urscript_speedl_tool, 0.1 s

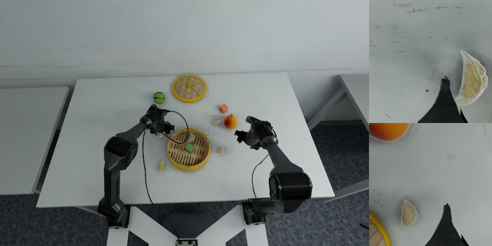R 281 893 422, 0 98 19, 88 8 -46, 54. L -140 972 525, 0 100 9, 100 0 -4, 53. Camera 996, -1 86 52, 100 2 0

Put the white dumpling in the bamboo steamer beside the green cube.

speedl(in_tool([0.000, 0.000, 0.000, 0.00, 0.00, 0.00]), a=5) # right
rq_move(117) # right
speedl(in_tool([0.000, 0.002, 0.026, 0.00, 0.00, 0.00]), a=5) # left
rq_move(118) # left
